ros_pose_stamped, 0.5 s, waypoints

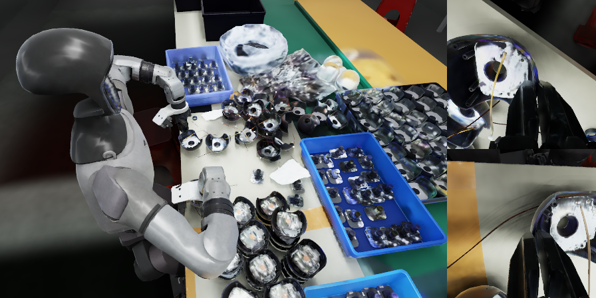R 155 -67 42, -16 18 -97, 16 97 15, 3. L 173 217 55, 2 -17 -99, -34 93 -16, 3. Camera 105 -407 697, 21 61 -77, 94 -33 0
right_pose: {position: {x: 0.1551, y: -0.0672, z: 0.0418}, orientation: {x: -0.076, y: -0.990, z: -0.084, w: 0.085}}
right_gripper: {position: 0.0031}
left_pose: {position: {x: 0.1725, y: 0.2167, z: 0.0554}, orientation: {x: 0.174, y: -0.981, z: 0.083, w: 0.006}}
left_gripper: {position: 0.0032}

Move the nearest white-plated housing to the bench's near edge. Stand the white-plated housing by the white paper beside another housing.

right_pose: {position: {x: 0.1545, y: -0.0673, z: 0.0414}, orientation: {x: -0.077, y: -0.990, z: -0.080, w: 0.086}}
right_gripper: {position: 0.0277}
left_pose: {position: {x: 0.1668, y: 0.2197, z: 0.0380}, orientation: {x: 0.173, y: -0.982, z: 0.076, w: 0.017}}
left_gripper: {position: 0.0284}
